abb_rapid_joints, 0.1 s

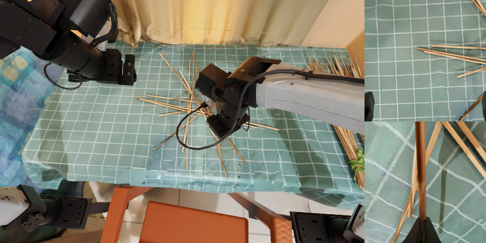R joints 50 119 95 -67 0 15, 255 -100 58, -1 -1 -100, 57 -82 0, 3. L joints -38 96 97 -69 -16 -33, 327 200 223, 45 -1 -89, -4 -100 -1, 98. Camera 52 1 542, 43 5 -90, 6 -100 -3
T_ROB_R: MoveAbsJ [49.9,119.1,95.2,-66.7,0.1,15.1], vmax, fine, tool0;
T_ROB_R: g_MoveTo 3.1;
T_ROB_L: MoveAbsJ [-38.3,96.2,97.3,-69.0,-15.9,-33.0], vmax, fine, tool0;
T_ROB_L: g_MoveTo 98.2;

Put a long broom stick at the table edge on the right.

T_ROB_R: MoveAbsJ [49.9,118.9,95.9,-67.9,0.4,15.2], vmax, fine, tool0;
T_ROB_R: g_MoveTo 0.0;
T_ROB_L: MoveAbsJ [-38.2,96.4,96.5,-68.0,-14.8,-31.2], vmax, fine, tool0;
T_ROB_L: g_MoveTo 58.6;
